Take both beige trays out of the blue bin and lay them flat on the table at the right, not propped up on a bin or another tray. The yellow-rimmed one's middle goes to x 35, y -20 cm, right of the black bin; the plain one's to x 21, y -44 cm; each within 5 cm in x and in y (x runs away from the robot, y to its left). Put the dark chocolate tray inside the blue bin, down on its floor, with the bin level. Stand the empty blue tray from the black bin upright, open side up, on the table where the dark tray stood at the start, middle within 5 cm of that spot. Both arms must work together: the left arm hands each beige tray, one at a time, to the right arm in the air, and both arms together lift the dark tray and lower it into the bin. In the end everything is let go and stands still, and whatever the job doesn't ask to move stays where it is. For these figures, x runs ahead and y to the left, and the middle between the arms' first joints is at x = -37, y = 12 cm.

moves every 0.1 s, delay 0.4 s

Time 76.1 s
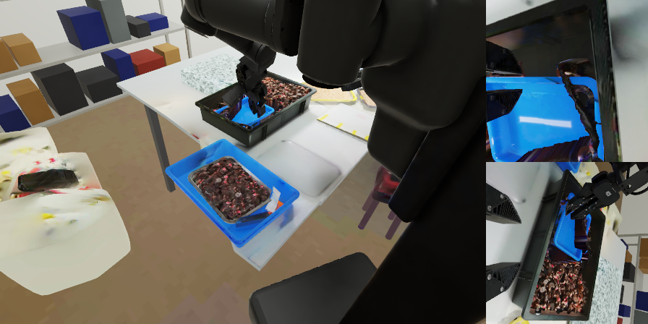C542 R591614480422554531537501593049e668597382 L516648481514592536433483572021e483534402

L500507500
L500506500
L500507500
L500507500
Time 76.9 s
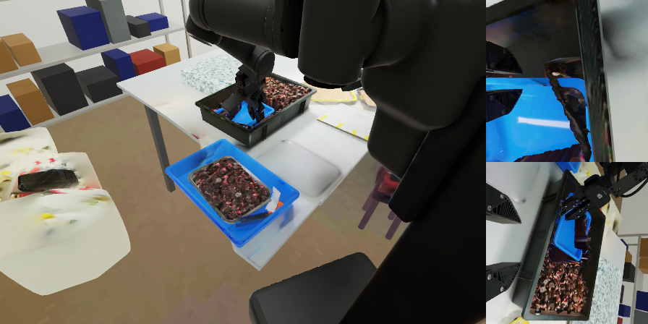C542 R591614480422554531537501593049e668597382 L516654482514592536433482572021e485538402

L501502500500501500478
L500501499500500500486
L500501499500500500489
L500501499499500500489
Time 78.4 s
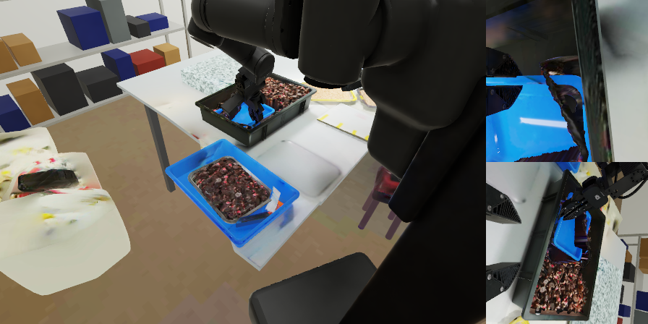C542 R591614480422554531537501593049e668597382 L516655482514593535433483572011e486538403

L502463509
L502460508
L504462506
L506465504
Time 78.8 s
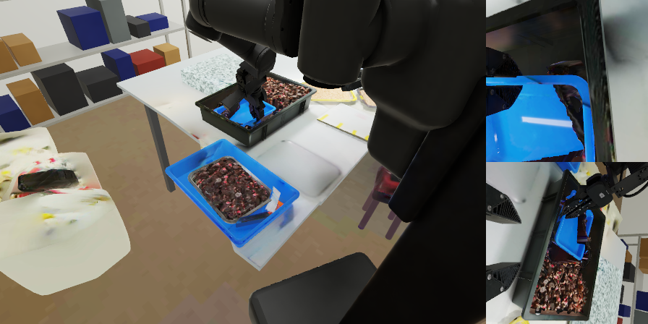C542 R591614480422554531537501593049e668597382 L516650482514593534433484572011e485535402

L509474497
L511480492
L516489486
L518493484
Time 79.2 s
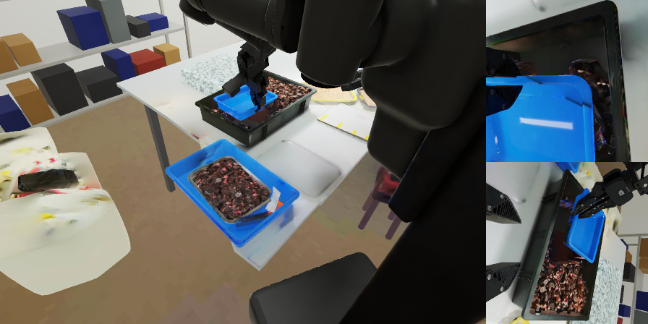C542 R591614480422554531537501593049e668597382 L518636482514593534433484572011e483527401

L520496481
L519496481
L519496481
L519496481
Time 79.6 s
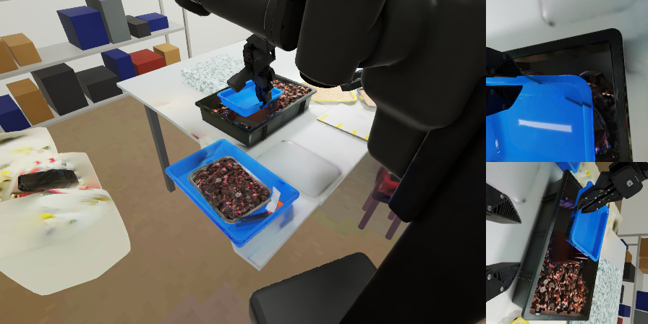C542 R591614480422554531537501593049e668597382 L524632476514593534433483572011e481523399

L520497480
L520497480
L519498480
L519497481
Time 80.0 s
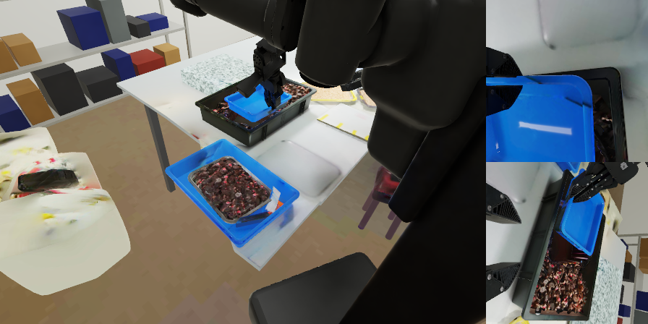C542 R591614480422554531537501593049e668597382 L531631467514593535433483572011e479523398

L520498480
L520498480
L520498480
L521497481
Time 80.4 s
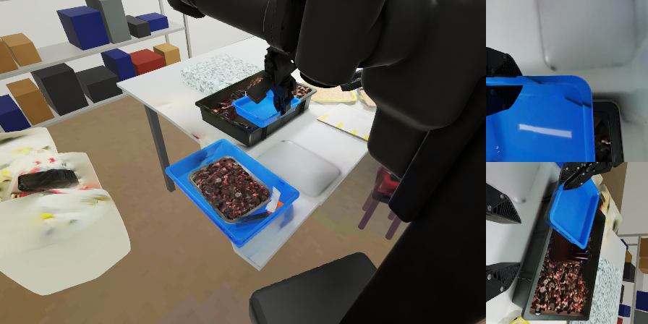C542 R591614480422554531537501593049e668597382 L538631458514593535433483572011e479524397

L521497481
L522497480501501499490
L521498480
L521499480
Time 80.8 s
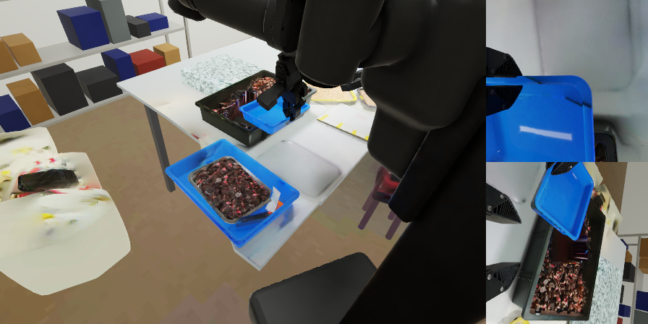C542 R591614480422554531537501593049e668597382 L545631449513593534433483572011e479525398

L520502481
L520505482
L518510483
L517514482
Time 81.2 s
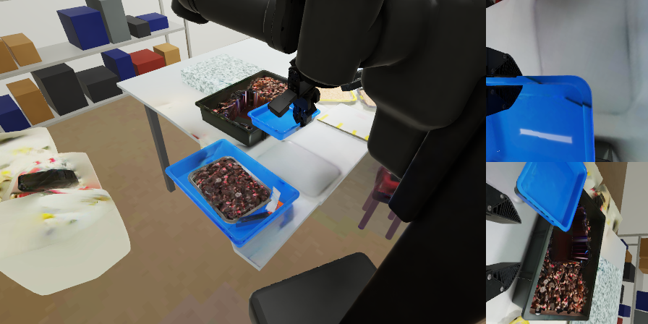C542 R591614480422554531537501593049e668597382 L552631441514593535433483572011e480527399

L516516482
L516517483
L514519486
L512521488
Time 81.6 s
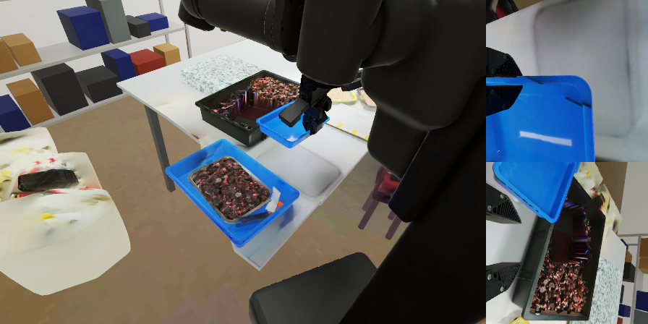C542 R591614480422554531537501593049e668597382 L559635433514593535433483572011e483532401

L508524493
L504524497
L501515500
L501512501
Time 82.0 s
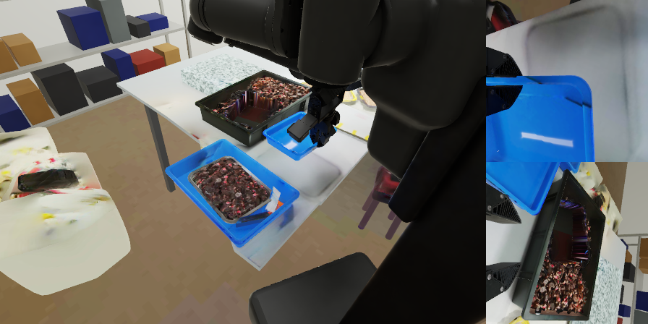C542 R591614480422554531537501593049e668597382 L565643426514593535434483573011e486539403

L501512504
L500513502
L500509503
L501507503
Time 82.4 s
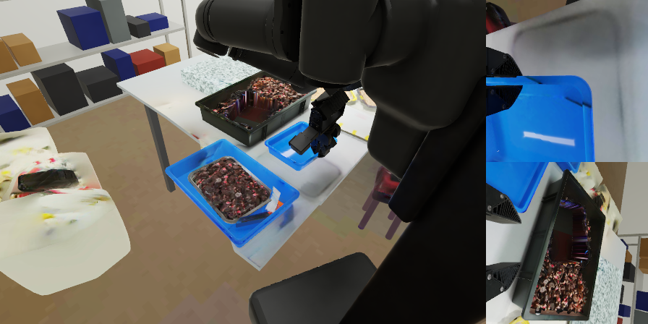C542 R591614480422554531537501593049e668597382 L566650425514593535434483573011e488545403

L501506503
L501505503
L501505503
L501504504
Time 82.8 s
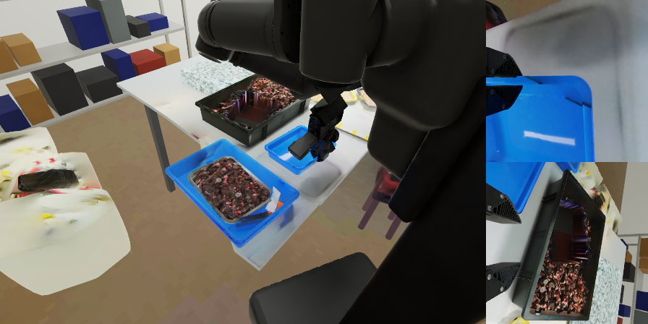C542 R591614480422554531537501593049e668597382 L566655425514593534434483573011e489547403

L500504503
L500503503e498506496
L500502503e498506497
L500501502
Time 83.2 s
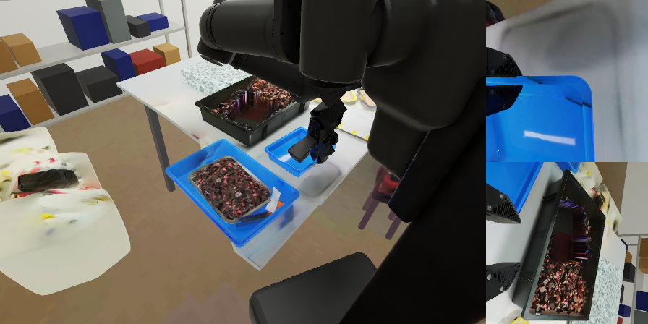C542 R591614480422554531537501593049e668597382 L566657425514593534434483573011e489549403

L500501502
L499501502
L499501502
L499500502
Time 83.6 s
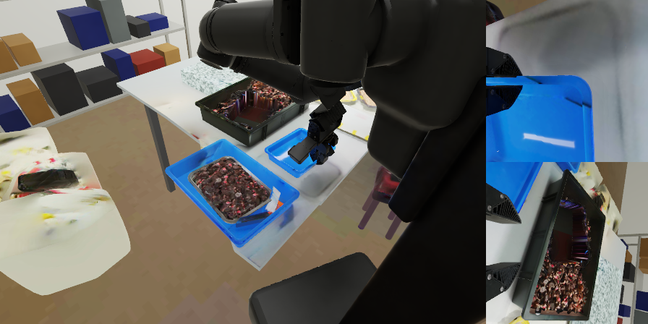C542 R591614480422554531537501593049e668597382 L566658425515593535434483573011e489551402

L499500502
L499501502
L499501502
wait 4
L499500501501500500521
L499500501501500500521
L499500501500500500518
L501499502500500500507
L500499502
L501499501
L500499501
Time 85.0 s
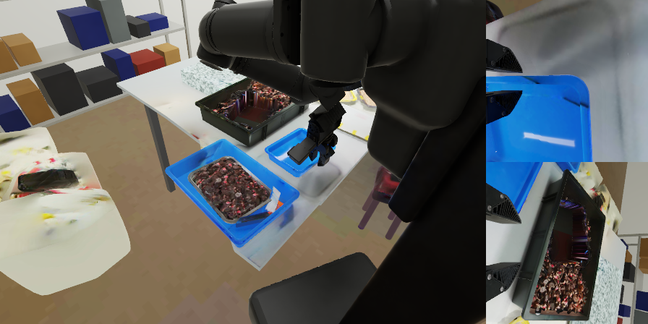C542 R591614480422554531537501593049e668597382 L566658425515592535434483573027e489551402

hold
L500496499
L500494497
L499485496
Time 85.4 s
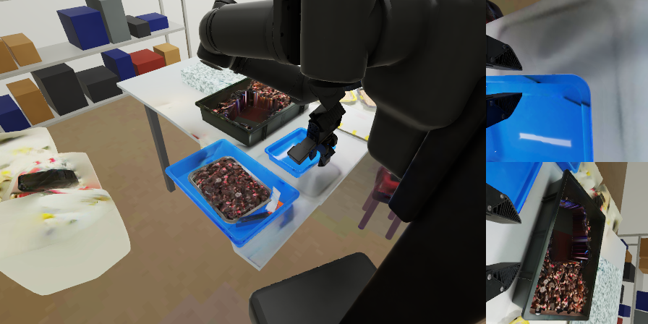C542 R591614480422554531537501593049e668597382 L566658425514592535433483573030e489551402

L498478496
L498468497
L498461497
L500460500
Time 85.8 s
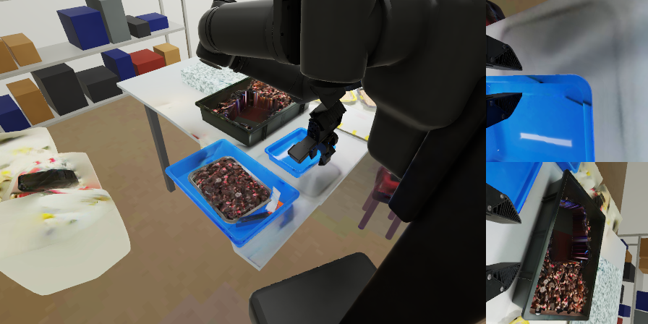C542 R591614480422554531537501593049e668597382 L566656425514592535433483573030e488549402

L500463502
L500473502
L500482502
L499492500
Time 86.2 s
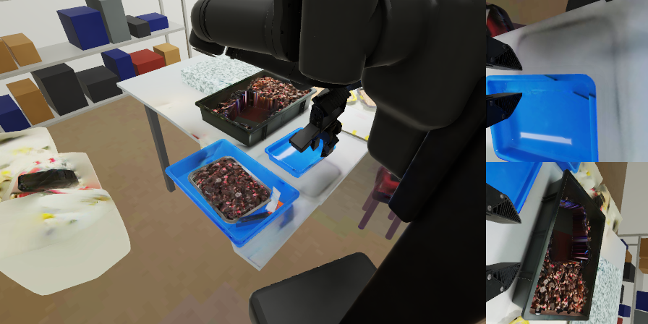C542 R591614480422554531537501593049e668597382 L565642423514593535433483573030e485542402

L499497500
hold
hold
hold
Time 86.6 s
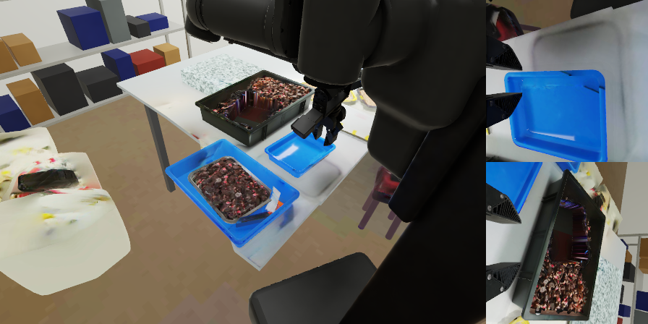C542 R591614480422554531537501593049e668597382 L565634423515592535433483573030e484536402

hold
hold
hold
hold
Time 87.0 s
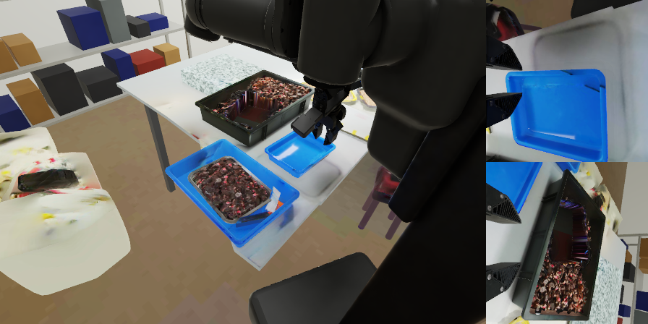C542 R591614480422554531537501593049e668597382 L565634423515592535434483573030e484536401

hold
hold
hold
hold
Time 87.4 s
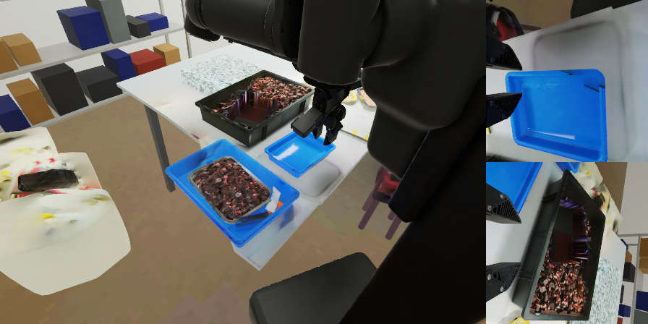C542 R591614480422554531537501593049e668597382 L565634423515592535434483573030e484536401

hold
hold
hold
hold
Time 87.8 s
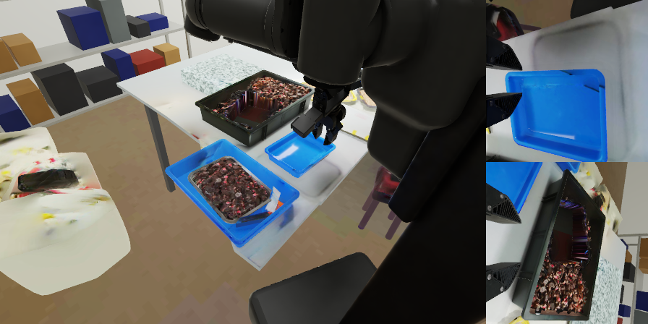C542 R591614480422554531537501593049e668597382 L565634423515592535434483573030e484536401

done
